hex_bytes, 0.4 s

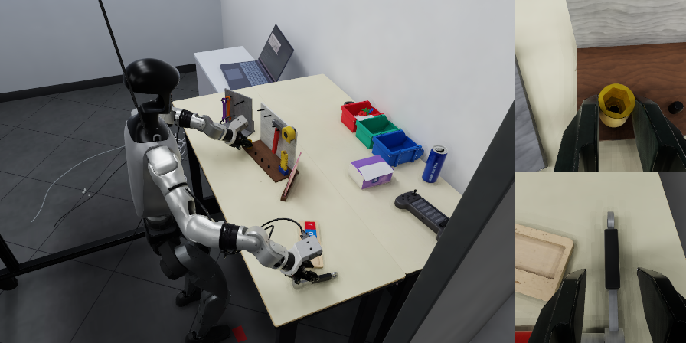R 150 865 622, 71 67 20, 27 0 -96, 35. L -31 882 1232, 72 59 37, 46 1 -89, 21. Camera 913, 0 64 77, 100 0 0

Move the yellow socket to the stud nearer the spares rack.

8008008008008008009287FE801803800800800926
